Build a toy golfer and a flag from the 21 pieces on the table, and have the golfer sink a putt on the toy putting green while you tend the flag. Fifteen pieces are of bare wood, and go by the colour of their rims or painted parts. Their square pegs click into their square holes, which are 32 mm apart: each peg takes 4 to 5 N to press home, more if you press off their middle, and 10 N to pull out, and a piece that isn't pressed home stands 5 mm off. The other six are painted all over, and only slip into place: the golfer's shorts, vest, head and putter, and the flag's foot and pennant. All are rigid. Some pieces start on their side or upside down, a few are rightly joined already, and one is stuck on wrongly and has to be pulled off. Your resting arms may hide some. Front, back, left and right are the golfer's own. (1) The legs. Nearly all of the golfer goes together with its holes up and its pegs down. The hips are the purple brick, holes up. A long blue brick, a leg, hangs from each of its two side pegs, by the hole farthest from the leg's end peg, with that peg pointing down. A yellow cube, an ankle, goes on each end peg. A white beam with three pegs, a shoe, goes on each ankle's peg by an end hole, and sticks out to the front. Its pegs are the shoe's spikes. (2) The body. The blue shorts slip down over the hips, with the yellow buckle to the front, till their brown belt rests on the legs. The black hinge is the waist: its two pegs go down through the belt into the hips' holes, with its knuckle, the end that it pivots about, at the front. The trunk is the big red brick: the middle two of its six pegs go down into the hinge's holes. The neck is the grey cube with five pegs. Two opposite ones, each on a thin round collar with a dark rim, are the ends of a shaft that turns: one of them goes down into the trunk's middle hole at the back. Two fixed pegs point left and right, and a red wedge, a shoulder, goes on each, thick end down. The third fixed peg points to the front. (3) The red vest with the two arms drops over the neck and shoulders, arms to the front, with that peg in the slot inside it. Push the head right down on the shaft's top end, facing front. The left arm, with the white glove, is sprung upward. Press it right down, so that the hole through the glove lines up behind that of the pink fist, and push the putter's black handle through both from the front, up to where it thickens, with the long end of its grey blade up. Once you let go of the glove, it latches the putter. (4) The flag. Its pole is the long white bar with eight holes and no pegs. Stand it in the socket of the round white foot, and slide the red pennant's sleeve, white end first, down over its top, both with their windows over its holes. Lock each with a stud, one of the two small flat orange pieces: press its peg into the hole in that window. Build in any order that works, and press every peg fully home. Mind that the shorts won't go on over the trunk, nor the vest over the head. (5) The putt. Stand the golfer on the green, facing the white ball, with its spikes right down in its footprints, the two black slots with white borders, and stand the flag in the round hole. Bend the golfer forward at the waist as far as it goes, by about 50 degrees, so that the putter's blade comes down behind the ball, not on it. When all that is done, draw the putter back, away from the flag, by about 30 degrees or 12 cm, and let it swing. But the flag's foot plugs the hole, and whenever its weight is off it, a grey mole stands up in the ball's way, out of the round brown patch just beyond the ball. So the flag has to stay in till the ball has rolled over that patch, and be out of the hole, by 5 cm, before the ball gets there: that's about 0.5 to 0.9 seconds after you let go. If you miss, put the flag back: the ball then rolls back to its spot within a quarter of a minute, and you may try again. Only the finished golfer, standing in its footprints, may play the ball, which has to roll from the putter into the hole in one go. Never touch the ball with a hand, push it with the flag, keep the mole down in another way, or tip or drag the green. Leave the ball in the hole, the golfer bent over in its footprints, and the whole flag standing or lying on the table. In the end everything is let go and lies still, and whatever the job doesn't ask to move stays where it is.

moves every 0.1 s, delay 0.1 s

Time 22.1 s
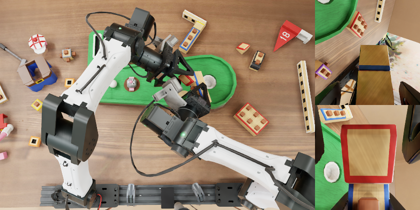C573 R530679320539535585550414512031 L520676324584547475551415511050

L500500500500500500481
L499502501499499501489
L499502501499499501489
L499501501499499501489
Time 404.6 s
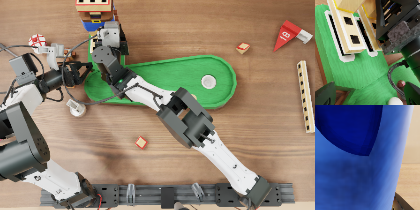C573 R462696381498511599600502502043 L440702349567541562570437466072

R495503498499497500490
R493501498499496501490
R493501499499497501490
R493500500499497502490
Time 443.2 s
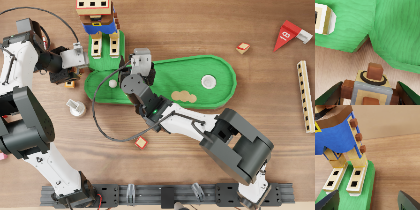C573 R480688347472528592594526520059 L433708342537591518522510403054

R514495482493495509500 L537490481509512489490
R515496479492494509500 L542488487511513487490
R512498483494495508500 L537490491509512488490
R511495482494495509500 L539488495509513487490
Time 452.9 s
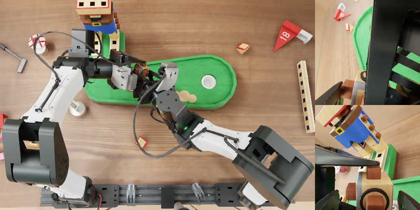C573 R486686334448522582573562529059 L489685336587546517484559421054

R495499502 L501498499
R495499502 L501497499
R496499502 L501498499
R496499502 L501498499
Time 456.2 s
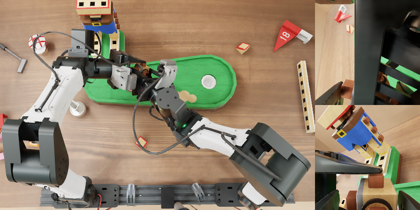C573 R485685335447520582571564530059 L489685336588545516484560421054

R500503499
R500503499
R500503499
R500503500
R501503500
R501503500
R500503499
R500503499
R500503499
R501503500
R501503500
R501503499
R500503499
R500503499
R501502500
R501502500
R501502499
R500502499
R501502499
R501502499
R501502499
R501502500
R501503500
R501502499
R500502499500500499471
R501502499500500499471
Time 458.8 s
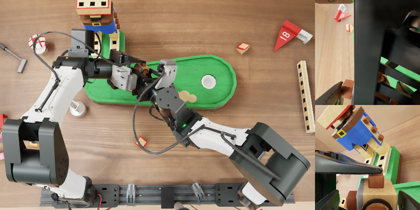C573 R485685336447520582571564530045 L489685336587546516483560422054

R501503499500500498485
R499503497500499498488
R499503497500499498488
R499503498500499498488
R499503498
R499503497
R499503497
R499503497
R499503498
R499503497
R499503498
R499502498
R499502498
R499502498
R499502498
R499502498
R499502498
R499502498
R499502498
R499502498
R500502498
R500502498
R500502498
R500502498
R500502498
R500502498
R500502498
R500502498
R500502498
R500502498
R500502498
L500500500500500500515
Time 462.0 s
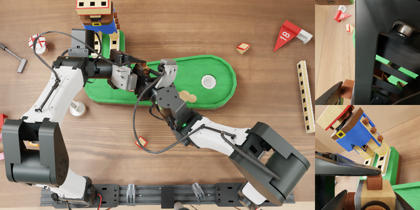C573 R485685336447521582571564530043 L489685336587546517484560421054

R500502499 L500500500500500500515
L500501500500500501510
R502499502499502502490
R503499502499502503490
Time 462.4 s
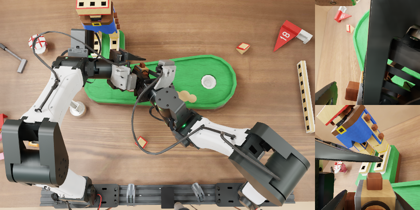C573 R485686335446522581573561532043 L489685336588545516484559421068

R503499502498502503490
R503499502498502503490 L489491501502500501500
R503499502498502504490 L477482501503500501500
R504497503499503504490 L478478506507500501500
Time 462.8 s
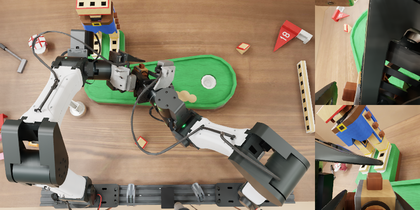C573 R483686334444523580573560534043 L487685333587547513484553417068

R506496506499504504490 L480479505512500506500
R507497506499505504490 L482486499511499511500
R520493509500508505490 L487492494509499514500
R533489513501511506490 L493499492507499515500
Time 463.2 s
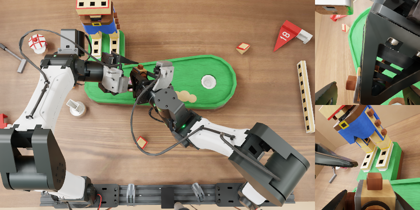C573 R483686334444522580572560534043 L483681331586549515482556419068

R545486515501514506490 L497506489504499515500
R550479518503516507490 L499515486501499516500
R552467522506518509490 L496524485498497521500
R554462524507519510490 L494528486498495524500
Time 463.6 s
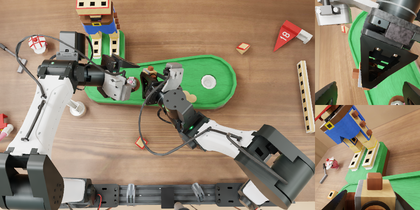C573 R494688335450524583576558529043 L486677324581556516475559423068

R556464525507519510490 L492526487499494526500
R545469521506516510490 L489523494500494521500
R544470520506516510490 L487524496500493522500
R547469520506517510490 L487526493499493523500
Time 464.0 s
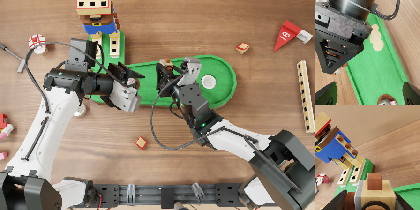C573 R505685340458522588578558523043 L487679319572567517468555423068

R555465522507519511490 L489525489500494526500
R545467517507516510490 L487521496500494522500
R545469516507516510490 L486521497501493522500
R549470517507516509490 L486523495501492524500
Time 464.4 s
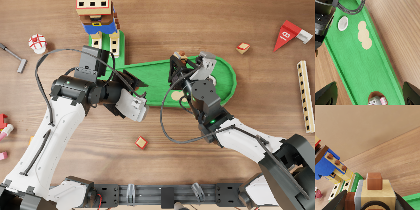C573 R515681344467519592579558517043 L489681313562576518461550423068

R557468520507518510490 L487521491502493526500
R544470514507515510490 L484519497502493522500
R541469513507514510490 L483521499503492522500
R544467515508514510490 L484523497502492523500
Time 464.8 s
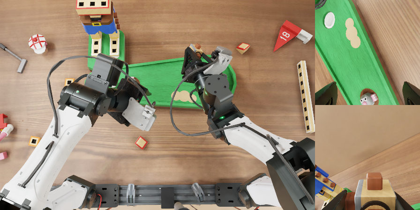C573 R525678348476516596580559510043 L490682308551584519455545423068

R553462519509516510490 L486523493502493525500
R542463515509513510490 L484520499503492522500
R538462514509512510490 L483522501504492522500
R538460514510512510490 L484525500503492523500
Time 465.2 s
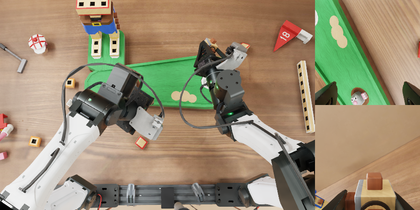C573 R537677352486515598580559502043 L491686303538590519450538422068

R544456517511514510490 L485527498503493524500
R545453517512514510490 L485528499503493524500
R548457519511515510490 L484530498503493526500
R551463519510515510490 L485531496504493527500
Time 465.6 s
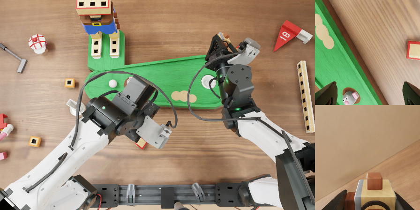C573 R548674356496513599580560496043 L492690297525595519445530422068

R554467520509516510490 L485529496506493528500
R541472516508513509490 L484522502507493523500
R541473515508513509490 L486518505508493522500
R545470515509513509490 L490516504509494522500
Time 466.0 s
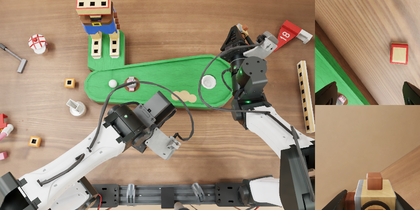C573 R558671361505510599579561489043 L493695292510598520443522421068

R554466517510516510490 L494517502509495523500
R544468514510513510490 L495511508510495519500
R529472508510510509490 L495513506512495521500
R520475504509507508490 L497515501512496523500
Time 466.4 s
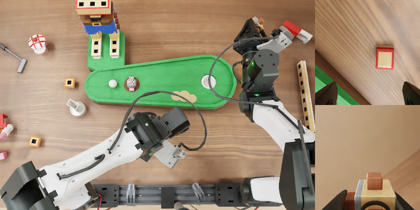C573 R568668364514509599577562484043 L493701286493598519441512420068

R517475503509506508490 L497513503512497521500
R517474502509506508490 L496513508513496519500
R517474502509507508490 L497512511513497517500
R517474502509506508490 L497514510512499517500
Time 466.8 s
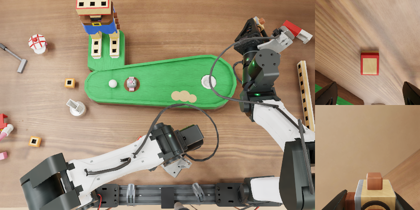C573 R568668364514509599577562484043 L493706280476595520442502419068

R517473502509506508490 L497509513512500513500
R517473502509507508490 L496507517511501510500
R517473501509507508490 L495507519511501509500
R517473501509506508490 L494509519510502510500
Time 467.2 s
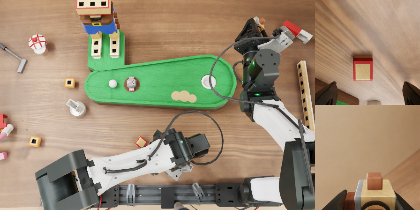C573 R568668364514509599577562484043 L492709279469593521444500417068

R517473501509506508490 L493510519509503510500
R517473501510506508490 L492511518509503509500
R517473501510506508490 L491512517509504510500
R517473501509506508490 L488513516508504511500
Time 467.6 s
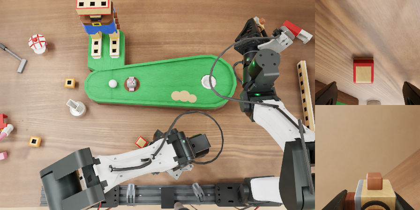C573 R569668364514509599577562484042 L492711279467592521444500417068

R516473501509506508490 L488510516508504511500
R516473501510506508490 L490507516508503510500
R517472501510507508490 L491506516508503509500
R516473501509506508490 L492506516508504508500
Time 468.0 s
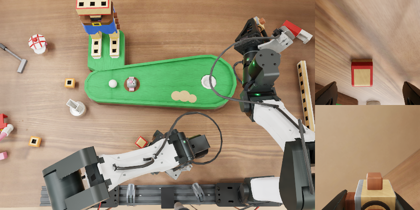C573 R569668364514509599577562484042 L491713279466591521444498417068

R516473501509506508490 L492505516508504508500
R516473501510506508490 L491505516508504508500
R516472501510507508490 L492504516508504508500
R517473501509507508490 L492504516508504509500
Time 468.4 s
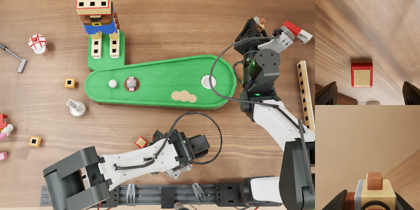C573 R569668364514509599577562484042 L491713279466591521444499417068

R516473501509506508490 L492504516508504508500
R516473501510506508490 L493504517508504508500
R516472501510506508490 L493504516508504508500
R516473501509506508490 L493504516508504508500
R516473501509506508490 L493504516508504508500
R516472501510506508490 L493504516508504508500
R516472501510506508490 L493504516508504508500
R516473501509506507490 L493504516508504508500
R516473501509506508490 L493504517508504508500
R517473501510507508490 L493503515508504507500
R516472501510507508490 L494500512507503505500
R516473501509506508490 L494499511506503505500
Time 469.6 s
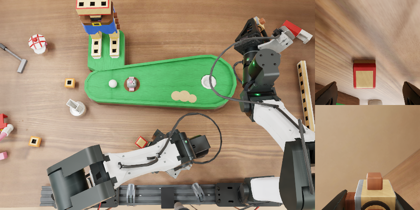C573 R569668364514509599577562484042 L491714281463590524444499417068

R516473501509506508490 L495499510505503505500
R516473501510506508490 L495499510505503504500
R516472501510506508490 L495499510505503504500
R516473501509506508490 L495500510505503504500
R516473501509506508490 L495500509505503505500
R516473501510507508490 L491503514506503506500
R516473501510506508490 L488506517507503506500
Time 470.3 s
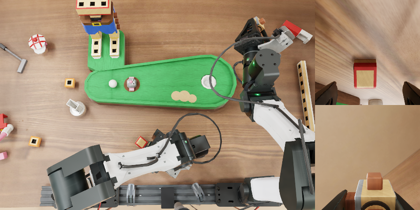C573 R569668364514509599577562484042 L491714281463590525443500418068

R516473501509506508490 L486508518507504507500
R516473501509506508490 L485506519506504508500
R516473501510506508490 L486505518506504508500
R516473501510506507490 L489503516505504507500
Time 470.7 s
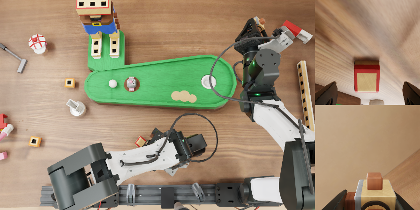C573 R569668364514509599577562484042 L489717283462589527443501418068

R516473501509506508490 L492501511504504505500
R516473501509506508490 L495500506503503504500
R516473501510507508490 L497501503502502503500
R516473501510507508490 L498501502502502502500
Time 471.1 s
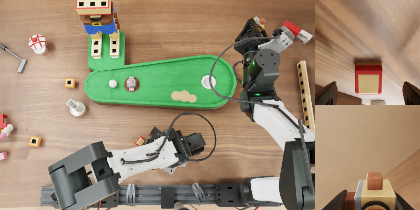C573 R569668364514509599577562484042 L488718284462588527443501418068

R516473501509506508490 L497500503502502502500
R516473501509506508490 L496500505502502503500
R516473501510506508490 L496500505503502503500
R516473501510506507490 L496499506503502503500
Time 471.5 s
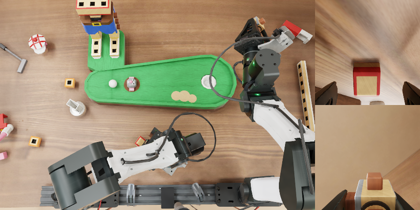C573 R569668364514509599577562484042 L488718283462589526443500418068

R516473501509506508490 L496499506503502503500
R516473501509506508490 L496499506503502503500
R516473501510506508490 L496499506503502503500
R516472501510506508490 L496499506503502503500
R516473501509506508490 L497499506503502503500
R517473501509507508490 L497499505503502502500
R516473501509506507490 L498500504502502502500
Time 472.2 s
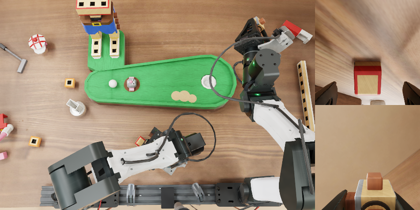C573 R569668364514509599577562484042 L488718284462588528443501418068

R516473501510506507490 L498500503
R516473501510506508490 L499500503
R517473501509507508490 L499500503
R516473501509506508490 L499500503
R516473501509506508490 L499500503
R516473501510506508490 L499500503
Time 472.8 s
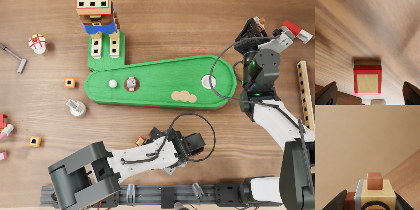C573 R569668364514509599577562484042 L488718284461588528442501419068

R516473501510506508490
R516473501509506508490
R516473501509506508490
R516473501509507508490
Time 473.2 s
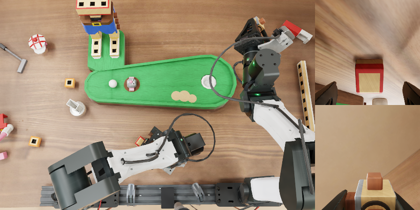C573 R569668364514509599577562484042 L488717285461587530441501419068

R516473501509506507490
R516473501510506508490
R516473501510506508490
R517473501509507508490
R516473501509506508490 L498504501
R516473501509506508490 L497508502
R516473501510506507490 L495508502
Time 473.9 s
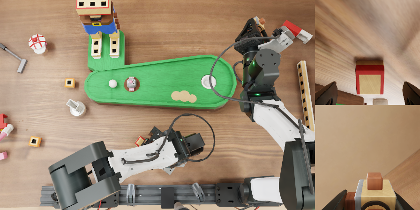C573 R569668364514509599577562484042 L488719285462587530441501420068

R516472501510506507490 L495506503
R516473501509506508490 L495506504
R516473501509507508490 L495506504
R516473501509506508490 L495507504
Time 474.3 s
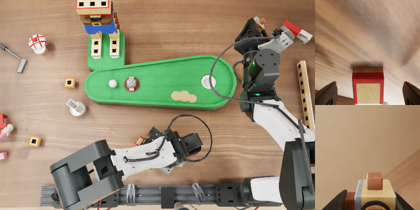C573 R569668364514509599577562484042 L487721286462587530441501420068

R516473501510506508490 L495505503
R516473501510506508490 L496503502
R516473501509506508490 L498501502
R516473501509506508490 L499500502
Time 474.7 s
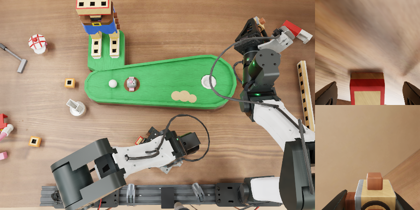C573 R569668364514509599577562484042 L486723286461587530440500420068

R516473501509507507490 L499500502
R516473501509506507490 L499499502
R516473501510506508490 L499499502
R516473501510506508490
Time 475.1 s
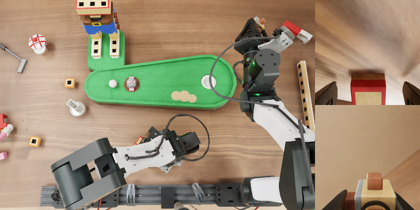C573 R569668364514509599577562484042 L486723286461587530440501420068

R516473501509507508490
R516473501509506508490
R516473501510506508490
R516473501510506508490
R516473501509506508490
R516473501509506508490
R516473501509506508490
R516473501509507508490
R516473501510507507490
R516473501510506508490
R516473501509506508490
R516473501509506508490
R516473501509506508490
R516473501509506508490
R516473501510507508490
R516473501509507507490
R516473501509506507490
R516473501509506508490
R516473501509506508490 L501500500500499500460
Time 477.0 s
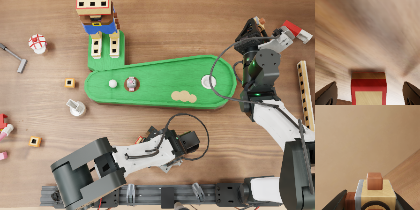C573 R569668364514509599577562484042 L485723286461587529441501419068

R516473501510506508490 L501500500500499500460
R516473501510506508490 L501500500500499500473
R516473501509506508490 L501500500500499499488
R516473501509506508490 L501500500500499499489
